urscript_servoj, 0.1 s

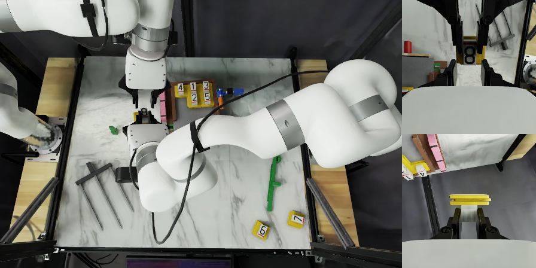R joints 23 28 -100 -57 83 -55, -31 94 314, 81 27 -52, -15 95 27, 20. L joints 16 7 -89 -21 101 -86, 12 97 320, -38 20 -90, -14 95 27, 36. Camera -317 -66 991, 33 1 -94, 1 -100 0
servoj([0.3980, 0.4957, -1.7377, -0.9949, 1.4506, -0.9588]) # right
rq_move(198) # right
servoj([0.2720, 0.1214, -1.5450, -0.3658, 1.7562, -1.5044]) # left
rq_move(151) # left

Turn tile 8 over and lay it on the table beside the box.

rq_move(255) # right
servoj([0.2535, 0.0994, -1.4661, -0.3646, 1.7018, -1.4988]) # left
